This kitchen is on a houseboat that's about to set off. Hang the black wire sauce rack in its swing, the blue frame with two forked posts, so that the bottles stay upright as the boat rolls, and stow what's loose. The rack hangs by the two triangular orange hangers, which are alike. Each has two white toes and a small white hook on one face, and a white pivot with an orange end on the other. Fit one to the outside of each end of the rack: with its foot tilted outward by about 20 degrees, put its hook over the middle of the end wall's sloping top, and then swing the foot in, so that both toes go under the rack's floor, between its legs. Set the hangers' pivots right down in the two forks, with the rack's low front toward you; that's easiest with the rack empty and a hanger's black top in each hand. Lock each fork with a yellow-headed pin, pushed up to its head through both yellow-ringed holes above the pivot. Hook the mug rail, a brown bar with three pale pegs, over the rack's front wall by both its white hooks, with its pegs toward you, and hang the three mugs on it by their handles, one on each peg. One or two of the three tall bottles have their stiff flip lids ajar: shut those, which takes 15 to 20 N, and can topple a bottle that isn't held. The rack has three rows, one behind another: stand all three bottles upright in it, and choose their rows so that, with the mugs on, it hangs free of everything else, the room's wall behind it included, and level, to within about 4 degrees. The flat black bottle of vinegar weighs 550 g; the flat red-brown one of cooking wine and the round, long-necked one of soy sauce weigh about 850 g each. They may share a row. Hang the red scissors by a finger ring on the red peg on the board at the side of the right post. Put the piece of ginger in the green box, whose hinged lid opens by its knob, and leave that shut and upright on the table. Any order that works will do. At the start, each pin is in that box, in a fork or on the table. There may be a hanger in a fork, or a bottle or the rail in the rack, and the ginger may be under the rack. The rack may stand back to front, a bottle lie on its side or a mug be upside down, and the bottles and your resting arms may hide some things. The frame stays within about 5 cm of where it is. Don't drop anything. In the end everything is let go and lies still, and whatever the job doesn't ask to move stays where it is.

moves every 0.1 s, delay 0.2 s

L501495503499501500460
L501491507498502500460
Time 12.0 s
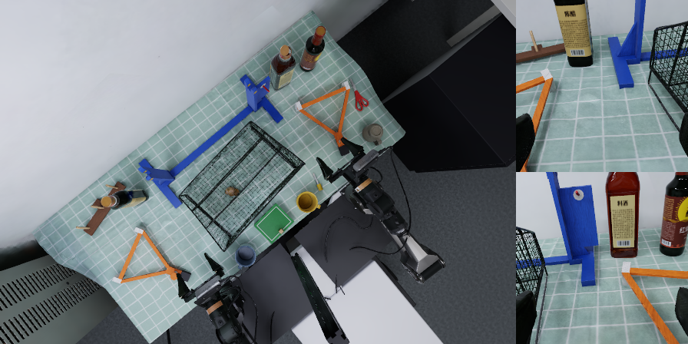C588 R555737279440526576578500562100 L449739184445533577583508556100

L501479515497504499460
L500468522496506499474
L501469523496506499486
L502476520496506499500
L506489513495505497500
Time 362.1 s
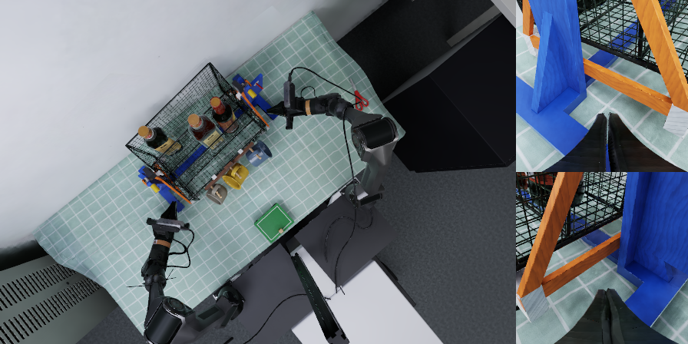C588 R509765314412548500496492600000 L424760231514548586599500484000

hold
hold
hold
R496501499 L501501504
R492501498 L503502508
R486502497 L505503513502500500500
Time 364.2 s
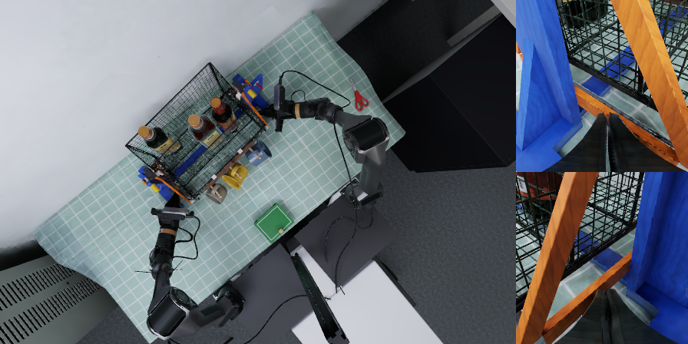C588 R500766313412547503500494600000 L427761241509547588599502489000

R491499482500495500500 L518503507501505499500
R492499482500495500500 L518503506501505499500
R492499481500495500500 L518503506501506499500
R492499482500495501500 L518503505501506499500
R492499482500495501500 L518503505500506498500
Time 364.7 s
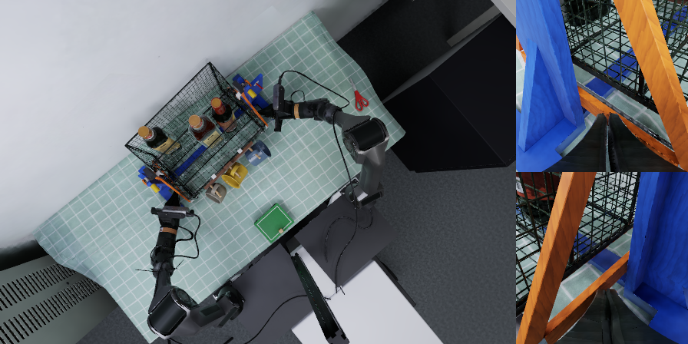C588 R500766313412547504502494600000 L427761242507547588600503491000

R492499483500495501500 L518503505501506498500
R493499483500495501500 L518503505501506498500
R493499483501494501500 L518503505501506498500
R491499481500493501500 L520503506501507498500
R489499479500491501500 L521503508501508498500
R487499476499490502500 L523503509502510498500
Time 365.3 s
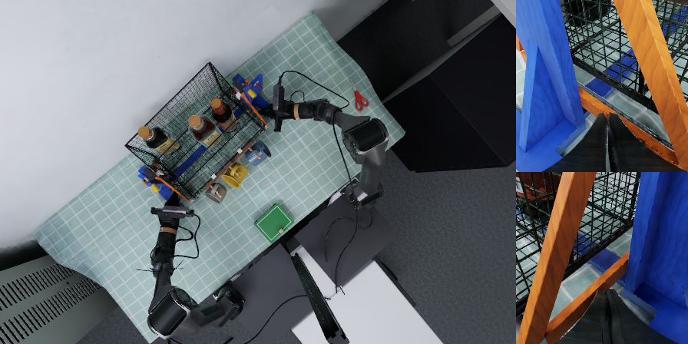C588 R499766313412547505502494600000 L427761242507547588600503491000

R485499474498488502500 L525502511502512497500
R484499472497486502500 L528502512502513496500
R482499469497485503500 L530501512503513496500
R482499467497485503500 L531501511503513496500
R481499464497485504500 L532502510503512496500
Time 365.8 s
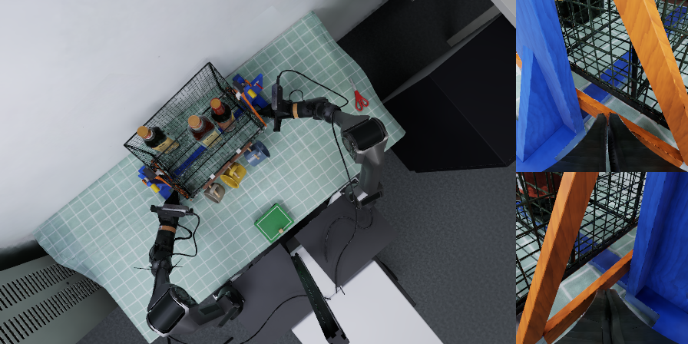C588 R499766313412548502499494600000 L427761243510547588599503487000

R481499462497486504500 L535502510503513496500
R480499459497486504500 L537501511503513495500
R482499459497486503500 L538501511502513496500
R481499457497485503500 L540501512502513496500
R480499456496485503500 L541501513503513496500
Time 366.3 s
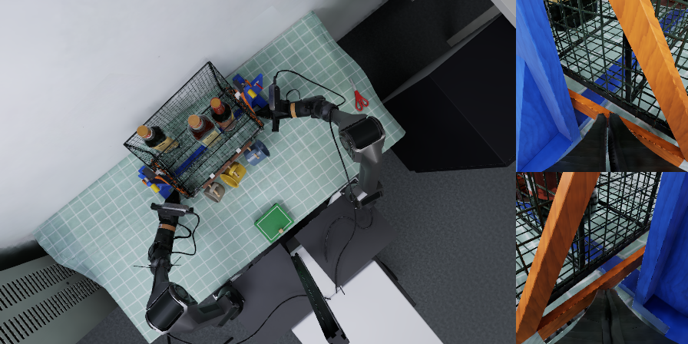C588 R497767312412547498495495600000 L427761244513546588599503484000

R479499454496484503500 L542501513503514495500
R479499453496484503500 L543501513503514495500
R480499453497484504500 L543501512503514495500
R481498453497484504500 L544501512503514495500
R481498452497484504500 L544500512503514495500
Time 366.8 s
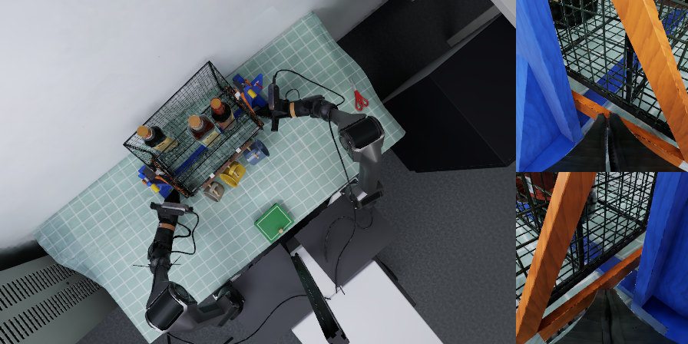C588 R496767313412547498496495600000 L427761245512546588599503485000

R481498453497484504500 L544500512503514496500
R481498452497484504500 L544500512503514495500
R481498452497484504500 L544501511503514495500
R481498452497484504500 L544501511503514496500
R482498456497485503500 L540500511503513496500
R483499460498487503500 L537500510502512496500
R485499465498488503500 L532501509502510497500
R487499470498490502500 L527501508502509497500
R489499475499492502500 L522500506501507498500
R491500480499493501500 L518500505501505499500
R493500484499495501500 L513501504501504499500
R495500489500496500500 L508501503500502500500
R497501494500498500500 L504501501500501500500
R499501499500500499500 L500501500500500500500
R501501502 L498501497
R504501505 L495501494
R511498507 L494498487
R518496509 L495494481
R525493509 L497491477
R530489512 L499490475
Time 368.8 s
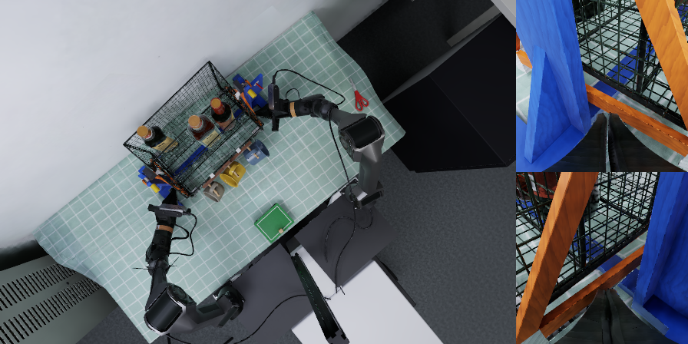C588 R498767312412548496493495600000 L423761242510546588599504486000

R529488510 L501492477
R526490508 L503493479
R517493506 L505497487
R510496504 L507499493
R506498504 L508501497
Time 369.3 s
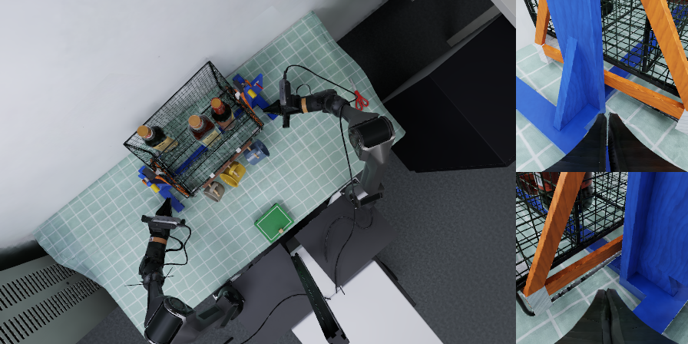C588 R507763315412547496493495600000 L420757234510546588599505486000

R505498504 L508501498
R505498504 L507501499
R505498504 L507501499
R503499503 L505500499
R502500502 L504500499
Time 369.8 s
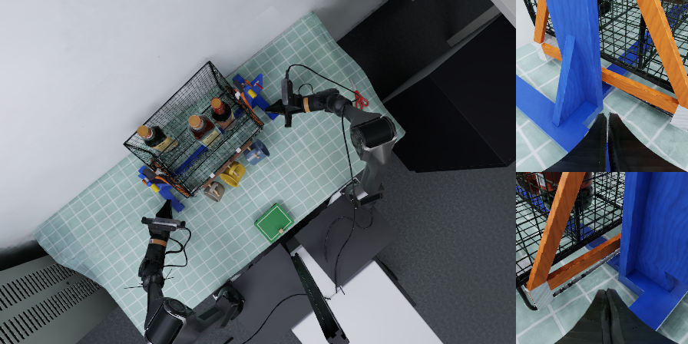C588 R508763315412547496493495600000 L421757233511546588599504485000

hold
hold
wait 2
R504498511500506500540 L491495501499496504540
R507496520499512500540 L483491501499493507540
R519492540496525500540 L464478499498485514540
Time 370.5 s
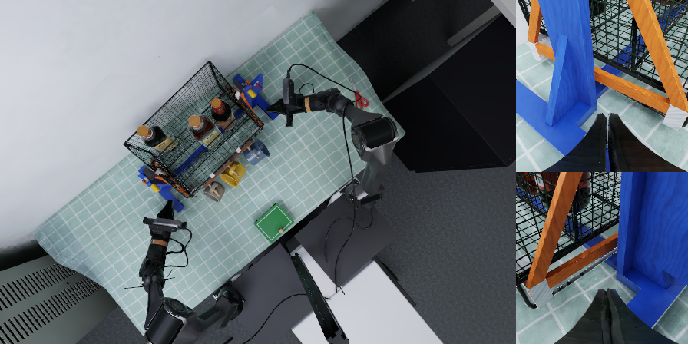C588 R508763316412547497494495600005 L422756233512545588599503485005

R529490555494535500540 L449467497498478520528
R543489563491543501530 L441455490498472522515
R551488564489546502515 L439448485498469522505
R560490558487546504500 L445443476499468519500
R565491553487546505500 L451441470499468516500
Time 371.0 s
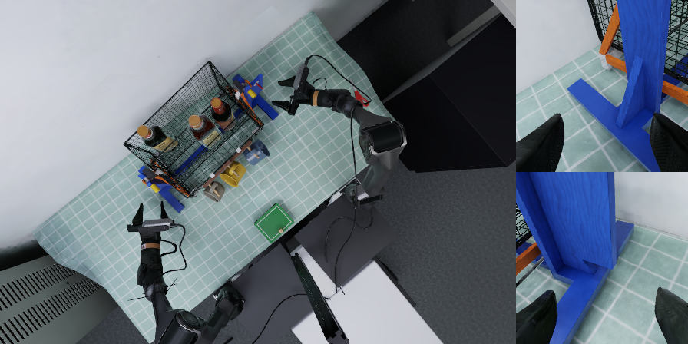C588 R517759333417548528533502594071 L408745231481547586597524508058

R571493544486546507500 L461439462500468512500
R574495537486545508500 L469439456501468509500
R576498526485545510500 L483442449502468504500
R577500519484544511500 L493445444503468501500
R576502508484544513500 L509453442505470494500
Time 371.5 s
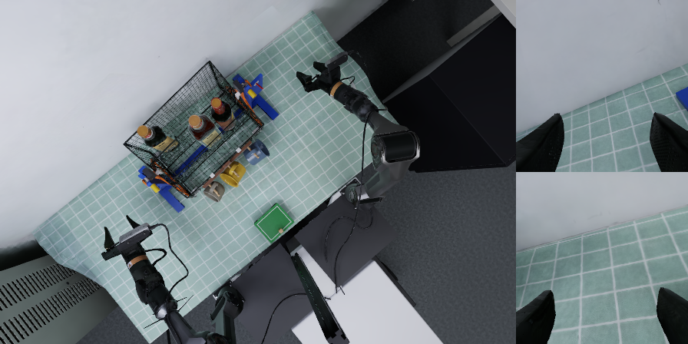C588 R542755353444552565582521554073 L394721217438539568578542547058

R575504502484543514500 L521460441507473490500
R572507492484542516500 L539472447509479484500
R569509485484542517500 L552482454510485480500
R564511477484542519500 L563491468510493478500
R559512472484541520500 L568497477510499478500
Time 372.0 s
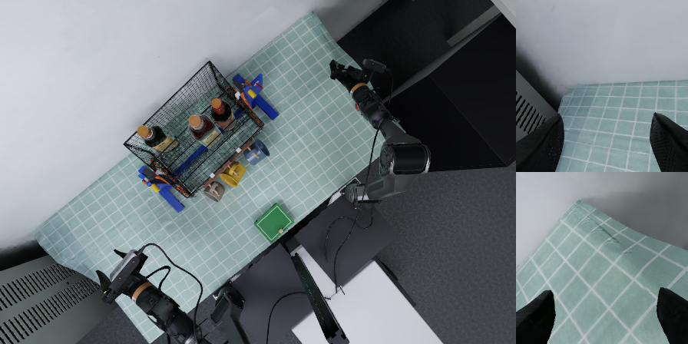C588 R572754357479561577590542492073 L402703195420541543557531576058

R551513466485540522500 L557500488507503482500
R544515462485539523500 L545501495505504486500
R535516458485539524500 L526500499502504492500
R529516456486538525500 L513499501501502496500
R520515454486537526500 L506497502
